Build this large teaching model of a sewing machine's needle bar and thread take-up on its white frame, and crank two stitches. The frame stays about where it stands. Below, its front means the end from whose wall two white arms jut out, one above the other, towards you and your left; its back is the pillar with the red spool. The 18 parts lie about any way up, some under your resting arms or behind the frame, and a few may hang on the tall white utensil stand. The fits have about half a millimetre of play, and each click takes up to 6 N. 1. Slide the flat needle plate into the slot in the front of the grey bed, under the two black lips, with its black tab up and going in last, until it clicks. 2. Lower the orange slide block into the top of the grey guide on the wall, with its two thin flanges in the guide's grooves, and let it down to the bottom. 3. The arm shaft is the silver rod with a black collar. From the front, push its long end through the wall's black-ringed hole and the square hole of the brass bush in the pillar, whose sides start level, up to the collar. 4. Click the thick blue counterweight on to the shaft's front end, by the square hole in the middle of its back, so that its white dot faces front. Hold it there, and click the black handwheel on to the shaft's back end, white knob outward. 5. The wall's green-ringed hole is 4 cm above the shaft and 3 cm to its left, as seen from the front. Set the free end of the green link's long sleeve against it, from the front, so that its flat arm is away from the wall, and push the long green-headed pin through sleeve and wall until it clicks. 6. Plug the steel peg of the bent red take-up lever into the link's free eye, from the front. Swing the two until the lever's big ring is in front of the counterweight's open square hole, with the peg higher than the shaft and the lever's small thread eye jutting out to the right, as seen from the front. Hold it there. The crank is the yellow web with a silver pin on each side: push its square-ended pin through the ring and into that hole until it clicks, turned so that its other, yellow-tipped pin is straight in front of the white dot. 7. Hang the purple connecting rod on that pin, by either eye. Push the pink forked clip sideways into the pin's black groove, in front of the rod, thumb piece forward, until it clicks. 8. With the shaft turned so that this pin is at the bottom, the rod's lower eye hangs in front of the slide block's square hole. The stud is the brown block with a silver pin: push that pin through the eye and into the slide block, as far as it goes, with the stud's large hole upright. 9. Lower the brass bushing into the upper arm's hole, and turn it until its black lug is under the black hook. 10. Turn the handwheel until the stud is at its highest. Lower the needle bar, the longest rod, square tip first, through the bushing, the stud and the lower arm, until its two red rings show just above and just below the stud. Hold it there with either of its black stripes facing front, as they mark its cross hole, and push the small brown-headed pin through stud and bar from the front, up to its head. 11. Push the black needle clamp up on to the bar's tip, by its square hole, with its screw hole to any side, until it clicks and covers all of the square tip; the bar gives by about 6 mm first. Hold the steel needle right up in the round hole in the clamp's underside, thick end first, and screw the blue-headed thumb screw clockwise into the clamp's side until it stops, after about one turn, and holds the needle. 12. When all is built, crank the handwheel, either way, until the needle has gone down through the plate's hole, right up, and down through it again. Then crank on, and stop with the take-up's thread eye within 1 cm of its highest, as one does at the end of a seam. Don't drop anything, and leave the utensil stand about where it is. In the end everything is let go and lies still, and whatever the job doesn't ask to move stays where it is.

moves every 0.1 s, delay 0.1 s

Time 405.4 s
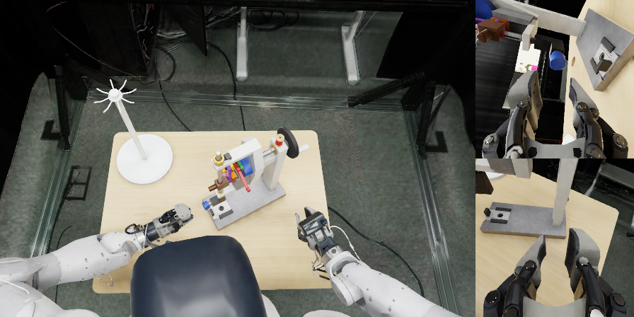C564 R552765337458532585586486548024e620691241 L469779341589500546514595473034e372723276

R518516497480509483495 L489474511481507489500
R517516496480510484500 L492473514481507489500
R516515495481510485500 L493474515481507489500
R515515493481510488500 L494476515481507489500
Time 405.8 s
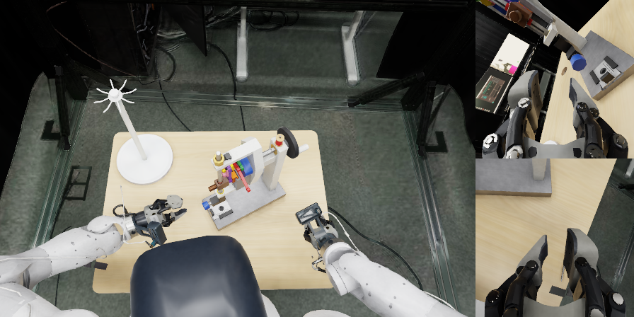C564 R561774334482566573589479541020e620690241 L465770345593498536523579444034e370718276

R515516492481511489500 L494477515480507489500
R514519491481511490500 L494478514480507489500
R514520492481511491500 L494479513481507489500
R515524489480512491500 L494482512480508489500
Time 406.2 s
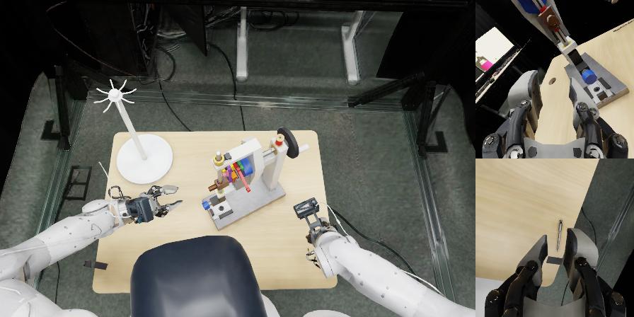C564 R569784328507588548591475533020e620704249 L462760350596492526527551418034e371717279

R516527488479513492500 L494483511480508489500
R513529489480512494500 L492484511480507489500
R512529493482511495500 L491485509480507489500
R509528497487508497500 L489485508480507490500
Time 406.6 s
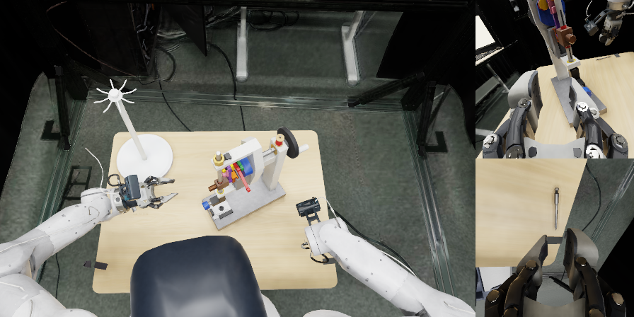C564 R575794323521595521593474526020e618719256 L460754353597484519523523405034e374717283

R507525501493505498500 L488486507480507490500
R505514501497502499500 L493492505489504494500
R502505499 L498499502
R500501500
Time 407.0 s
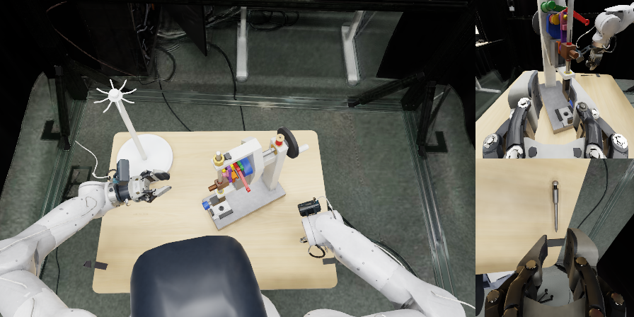C564 R577802323524596511594474523020e616725261 L456750356596477516517500401034e375717285

hold
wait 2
R501504501499499505500
R503508502497499509500
R511513503495498514500
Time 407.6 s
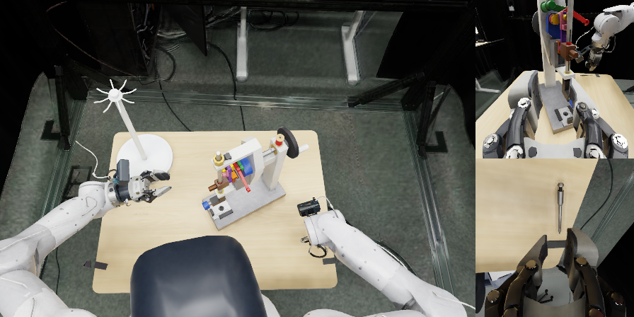C564 R577803323517598509595481525020e616723260 L456750356596478516517500401034e375717285

R512517504494497519500
R514517503496500512500
R510517502498501504500
R502517500
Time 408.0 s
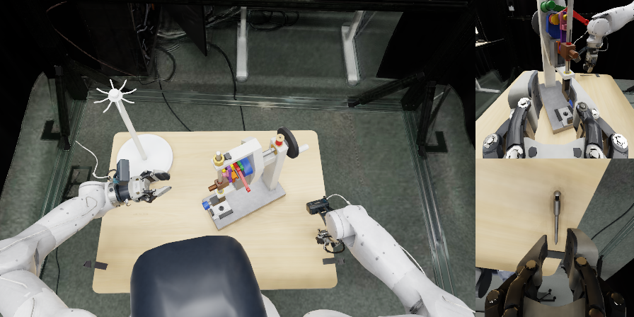C564 R580809325499600504596500528020e618721257 L456750356596478516517500401034e375717285

R500517499
R500511498
R500505498
R500501499500500500480
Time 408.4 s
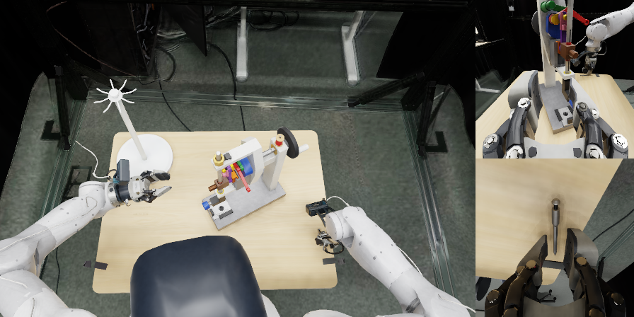C564 R580813324498600504596501528020e617723258 L456750356596478516517500401034e375717285

R500501499500500500480
R500501499500500500491
hold
hold
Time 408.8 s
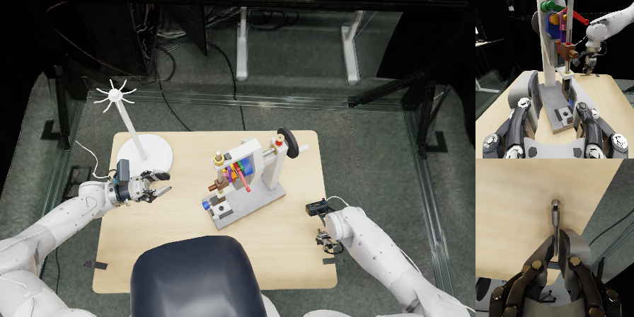C564 R580814325498600504596501528004e617722258 L456750356596478516517500401034e375717285

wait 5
R500495499
R500490499
R499480503502500500497
R497472507504500501497
R486469515509499503497
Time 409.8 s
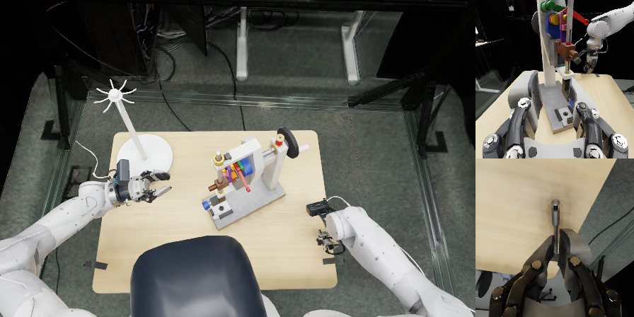C564 R580808324498600505596501528004e618720257 L456750356596478516517500401034e375717285

R476470521513498505497
R461475525516496507497
R453480526517496507497
R445485524518496508497
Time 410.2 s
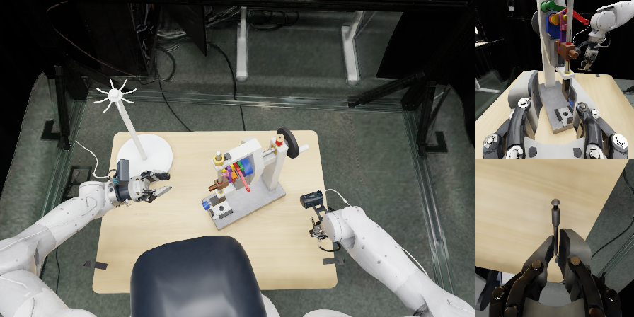C564 R569799332491597522595502531004e618718256 L456750356596478516517500401034e375717285

R442488522518496508497
R441493515517496508497
R440496511517496508497
R439498506518496509497e486535501
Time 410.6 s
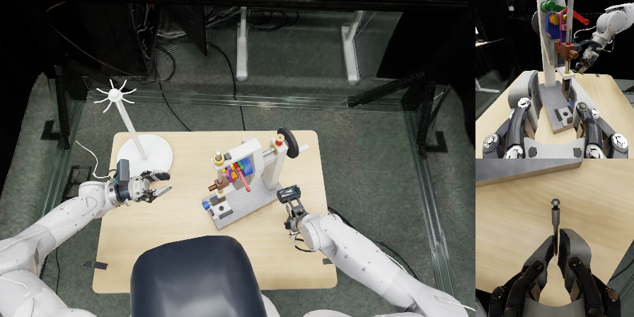C564 R544795342479585549593502536004e615727259 L456750356596478516517500401034e375717285

R438500503518495509497e482540498
R438503498518496510497
R439504496519496510497
R441507491518495509497
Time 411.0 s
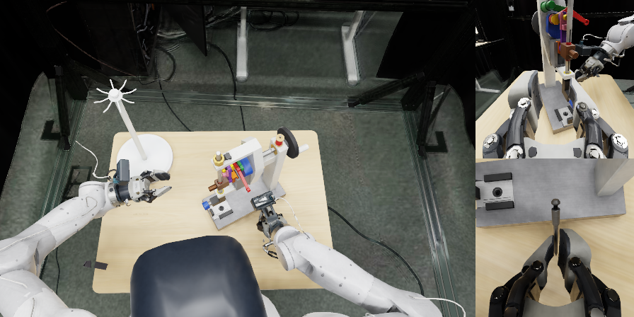C564 R519794344466563570590502543004e607742258 L456750356596478516517500401034e375717285

R445509491518496509497
R453510494516496508497
R460511497515497507497
R473507508510498505497e476523494
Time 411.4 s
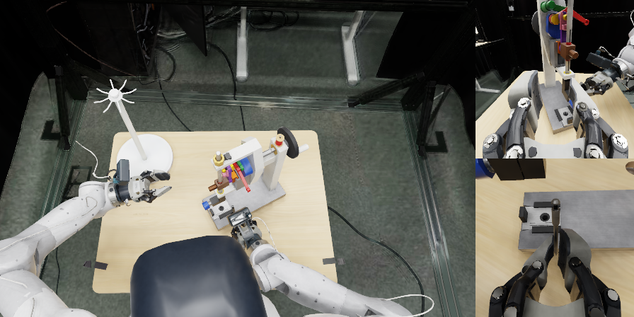C564 R500795343456538581588500548004e598754257 L456750356596478516517500401034e375717285

R482507513505499503497e480517498
R491502521
R491501520
R495498514
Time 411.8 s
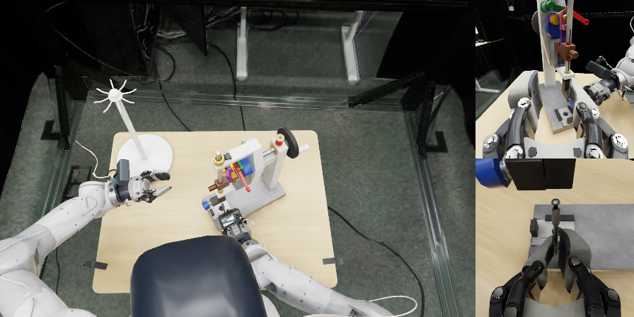C564 R494798348454534582587500549004e591759256 L456750356596478516517500401034e375717285

R499497507
R500497505
R500497504
R501497504
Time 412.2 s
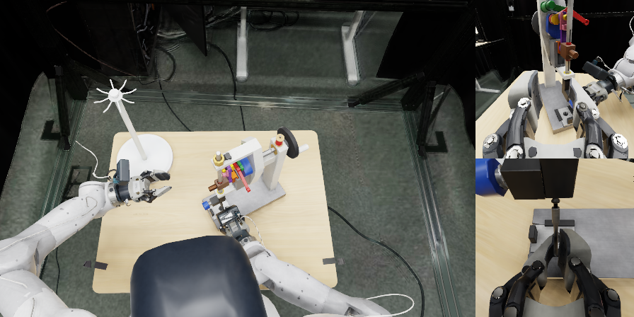C564 R493798349454534582587500548004e590760258 L456750356596478516517500401034e375717285

R501497504
R501497504
R501497504
R501498503
R501498503
R500498502
R500498502
R500498502
R500498502
R500499502
hold
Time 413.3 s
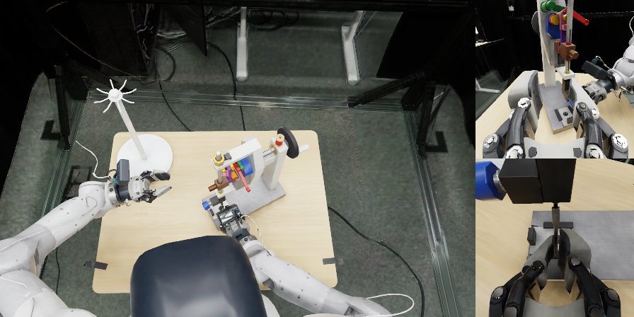C564 R493798350455534582588500548004e590760258 L456750356596478516517500401034e375717285

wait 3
R500499501502499501497
R500499502504499501497
R500502503507500503497
R498503503509500505497
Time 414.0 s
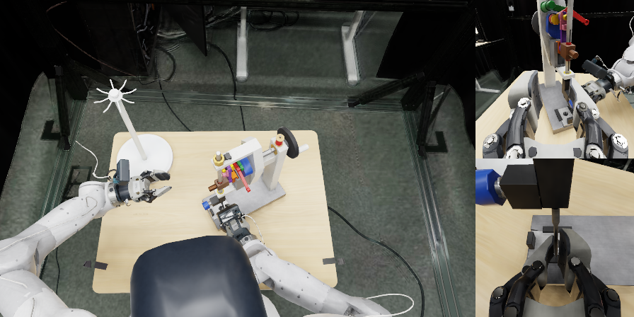C564 R493796351453528584587499549004e589760258 L456750356596478516517500401034e375717285

R498505502509500506497
R499504503510500506497
R499504503510500505497
R498504504509501505497
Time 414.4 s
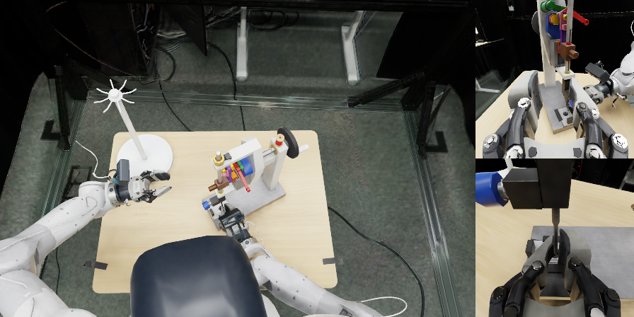C564 R492796353451511586587499549004e586763256 L456750356596478516517500401034e375717285

R498502503507501504497
R499501502506500503497
R500497501503500502497
R500495500
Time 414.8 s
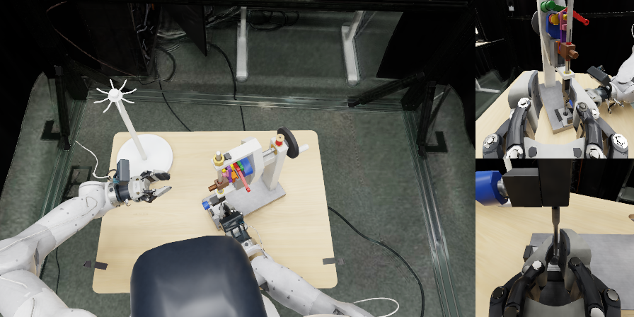C564 R491796354451500587587499549004e582765255 L456750356596478516517500401034e375717285

R500492499
R500491499
R500493499
R500495500
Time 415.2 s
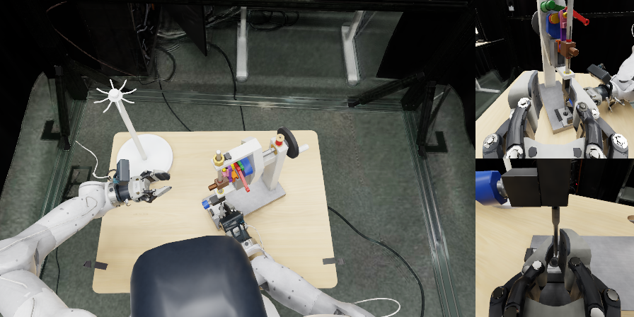C564 R491794354451500587587499549004e583765255 L456750356596478516517500401034e375717285

R500496500
R500496500
R500496500
R500496500
R499496500
R499496501
R499496501
R499496501
R499496501
R499496501
R499497501
R500491501
R500485501
R499485501
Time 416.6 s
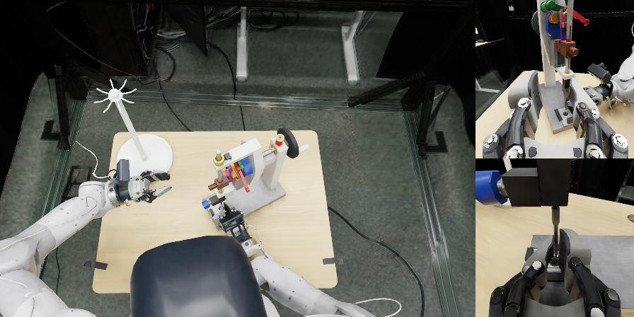C564 R492794353451503587587499549004e583764255 L456750356596478516517500401034e375717285

R499486501503500502497
R498486502504500502497
R498487502504500502497
R498487502504500502497
R498486502504500502497
R498487502504500502497
R498487502504500502497
R498487502504500502497
R498487502504500502497
R499487502504500502497
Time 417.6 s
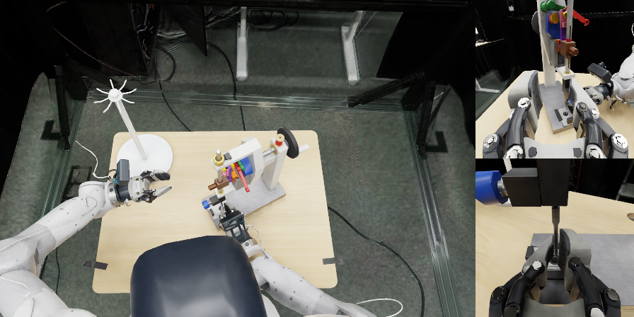C564 R492794353452503587587499549004e584764255 L456750356596478516517500401034e375717285

R499487503503500501497
R499488503503500501497
R498488503503499501497
R498488503503499501497
R499488503503500501497
